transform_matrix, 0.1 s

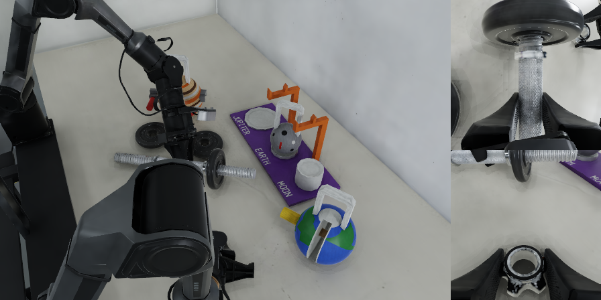R 265 -202 12, 43 72 -54, 86 -51 0, 45. L 298 9 38, -13 -68 -72, -60 -53 60, 24. Camera 126 -558 669, 31 64 -71, 89 -45 -1
right matrix: 0.273 0.861 0.429 0.265 0.468 -0.509 0.722 -0.202 0.840 0.004 -0.542 0.012; gripper: 0.045
left matrix: 0.787 -0.604 -0.125 0.298 -0.511 -0.525 -0.680 0.009 0.345 0.600 -0.722 0.038; gripper: 0.024

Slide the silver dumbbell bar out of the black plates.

right gripper: 0.066
left matrix: 0.786 -0.605 -0.126 0.298 -0.513 -0.525 -0.680 0.009 0.345 0.599 -0.723 0.038; gripper: 0.000
